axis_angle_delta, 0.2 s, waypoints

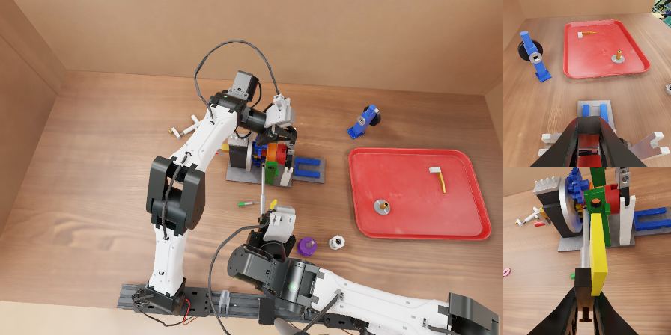R 204 23 168, 83 13 -55, 0 -97 -24, 14. L 438 -35 185, -5 -90 -43, -100 5 0, 18. Camera 36 57 868, 40 1 -92, 7 -100 2

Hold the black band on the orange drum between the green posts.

right position: -1.2 0.9 1.3; rotation: 0.65 0.66 -0.38 3.8; gripper: 0.0
left rotation: 0.45 0.87 0.18 0.1; gripper: 0.3
